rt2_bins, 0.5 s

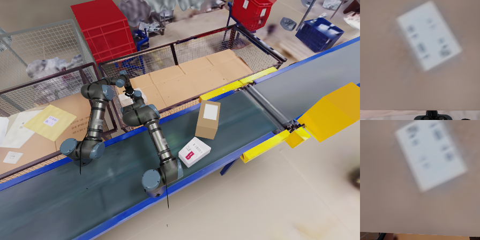R 665 255 190, 4 28 -96, 73 -66 -17, 88. L 778 367 202, -19 -19 -96, -69 72 0, 0. Camera -150 -550 1628, 50 19 -85, 35 -94 0

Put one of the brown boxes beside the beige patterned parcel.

0 129 132 121 128 128 128 0 129 132 121 128 128 128 254
